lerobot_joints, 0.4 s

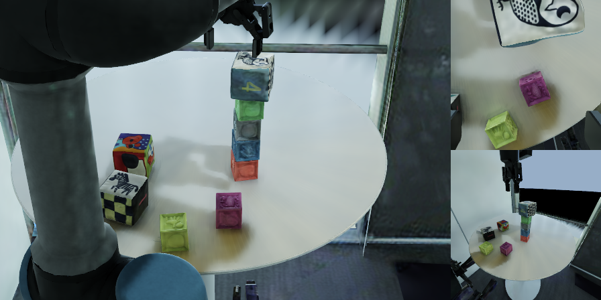R joints -204 -89 93 -94 -90 -4, 513 -83 359, 1 0 -100, -35 -94 -1, 85. Camera -562 -97 873, 82 2 -57, 3 -100 0
{"j1.pos": -204.2, "j2.pos": -88.9, "j3.pos": 92.8, "j4.pos": -94.2, "j5.pos": -89.7, "j6.pos": -3.5, "grip.pos": 100}

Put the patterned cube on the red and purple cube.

{"j1.pos": -204.2, "j2.pos": -75.7, "j3.pos": 82.0, "j4.pos": -96.2, "j5.pos": -90.0, "j6.pos": -14.5, "grip.pos": 100}
